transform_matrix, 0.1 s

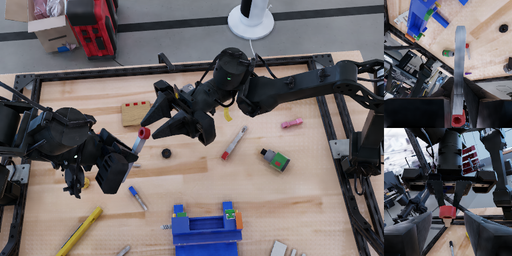R 22 50 313, -52 85 10, 77 51 -37, 41. L -21 95 287, 9 -71 -70, 78 49 -40, 10. Camera -271 -10 904, 44 -3 -90, -8 -100 -1
right matrix: 0.365 0.774 -0.517 0.022 0.115 0.514 0.850 0.050 0.924 -0.370 0.098 0.313; gripper: 0.041
left matrix: -0.625 0.776 0.090 -0.021 0.508 0.491 -0.708 0.095 -0.593 -0.397 -0.701 0.287; gripper: 0.010

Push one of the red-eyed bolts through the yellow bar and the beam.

right matrix: 0.365 0.775 -0.515 0.017 0.114 0.512 0.851 0.060 0.924 -0.370 0.098 0.316; gripper: 0.042
left matrix: -0.624 0.776 0.089 -0.021 0.508 0.490 -0.708 0.095 -0.593 -0.397 -0.700 0.287; gripper: 0.000
